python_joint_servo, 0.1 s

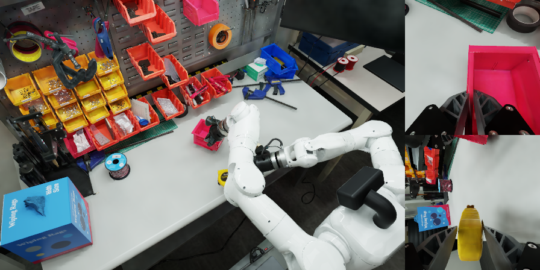R joints -22 -38 10 -126 162 -17 -28, 431 87 105, 53 72 -45, -26 -37 -89, 38. L joints -11 -83 14 -55 -159 11 77, 652 79 82, 49 26 -83, 45 -89 -1, 2. Camera 41 565 1125, 49 -37 -79, -59 -80 1
right.servo_j([-0.387, -0.655, 0.173, -2.192, 2.830, -0.303, -0.497])
right.gripper.move(0.038)
left.servo_j([-0.186, -1.457, 0.239, -0.951, -2.767, 0.198, 1.341])
left.gripper.move(0.002)

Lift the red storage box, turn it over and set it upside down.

right.gripper.move(0.000)
left.servo_j([-0.191, -1.458, 0.234, -0.950, -2.765, 0.197, 1.339])
left.gripper.move(0.000)
